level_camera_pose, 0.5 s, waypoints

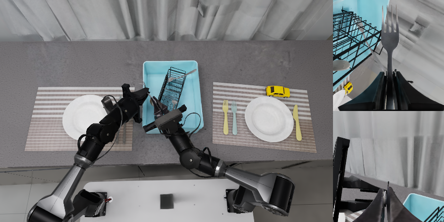R -28 702 316, -50 -1 87, 87 -1 50, 2. L -57 738 367, 53 32 78, -23 -84 50, 6. Camera 958, 2 93 37, 100 -2 0
R493676329450499587587499550002 L486685342553532578477416550006

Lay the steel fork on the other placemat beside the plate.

R496676324449499586586500551037 L486684342554531578475417550000
